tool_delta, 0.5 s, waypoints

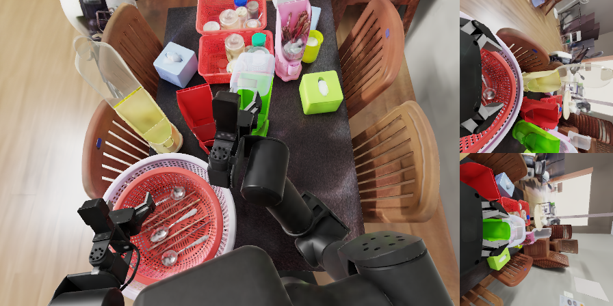R -20 539 336, 21 29 94, 98 0 -22, 53. L -344 680 122, -13 56 82, 99 -2 17, 107. Camera 937, -9 94 33, 100 10 0

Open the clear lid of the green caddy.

R568505553499501501499
